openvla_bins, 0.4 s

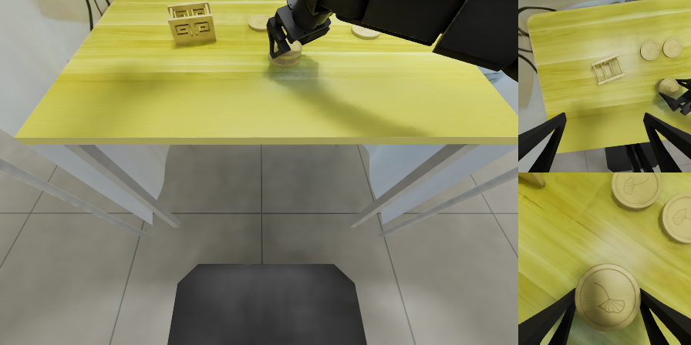R 65 -295 492, -27 9 96, 81 -51 28, 76. L -197 -436 292, 5 20 98, 99 11 -7, 99. Base. Camera 310, 0 -49 -87

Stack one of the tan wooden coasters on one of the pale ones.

126 132 131 129 126 128 167 128 128 128 128 128 128 253 128 128 128
